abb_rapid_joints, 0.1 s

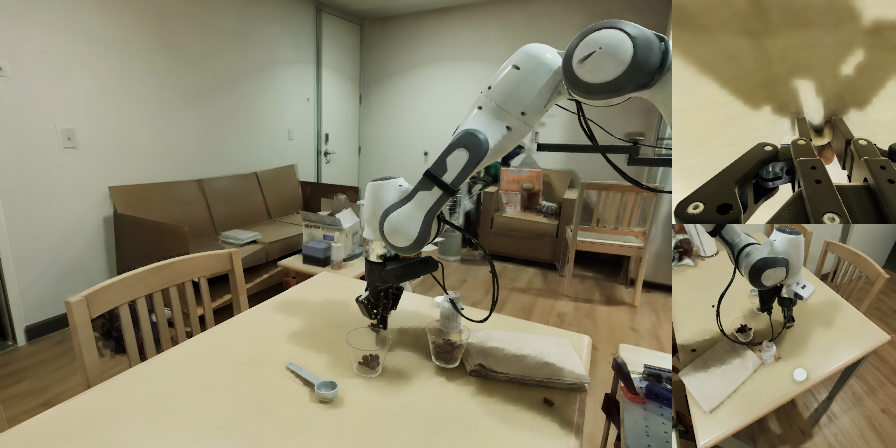R joints -7 33 5 -114 -5 147 21, 611 -22 14, 0 -1 -100, 31 95 0, 22. Camera 226 758 471, 53 -81 -24, -84 -55 0
MoveAbsJ [-6.7,32.8,4.8,-113.5,-4.9,146.7,20.7], vmax, fine, tool0;
g_MoveTo 21.6;

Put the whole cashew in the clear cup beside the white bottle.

MoveAbsJ [-7.6,24.7,5.8,-115.2,-3.4,139.8,19.9], vmax, fine, tool0;
g_MoveTo 0.1;
